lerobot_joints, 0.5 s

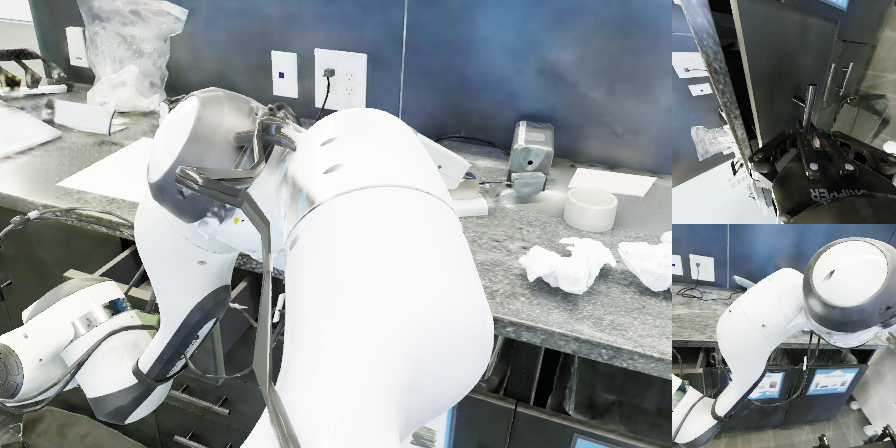R joints 32 73 38 -87 -134 120 48, 440 637 -109, 80 26 -55, -56 -2 -83, 13. Camera -143 -21 571, 78 38 -49, 43 -90 0
{"j1.pos": 31.9, "j2.pos": 73.2, "j3.pos": 38.4, "j4.pos": -86.6, "j5.pos": -133.9, "j6.pos": 119.9, "j7.pos": 47.7, "grip.pos": 15}

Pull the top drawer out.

{"j1.pos": 35.7, "j2.pos": 69.5, "j3.pos": 41.5, "j4.pos": -99.9, "j5.pos": -132.4, "j6.pos": 109.8, "j7.pos": 55.5, "grip.pos": 0}
